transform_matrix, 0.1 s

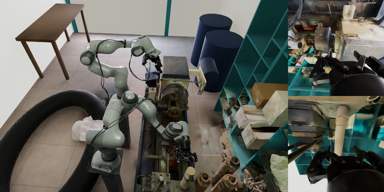R 541 -391 531, 3 -100 -4, 100 3 -4, 88. L 349 363 739, 50 -3 -87, -1 100 -4, 88. Camera 303 -902 1706, -6 69 -72, 100 9 0
right matrix: -0.045 0.999 0.028 0.541 0.038 0.030 -0.999 -0.391 -0.998 -0.044 -0.039 0.531; gripper: 0.088
left matrix: -0.868 -0.012 0.497 0.349 -0.028 0.999 -0.026 0.363 -0.496 -0.036 -0.867 0.739; gripper: 0.088

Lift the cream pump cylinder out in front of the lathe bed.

right matrix: -0.021 1.000 0.003 0.542 0.030 0.003 -1.000 -0.393 -0.999 -0.021 -0.030 0.525
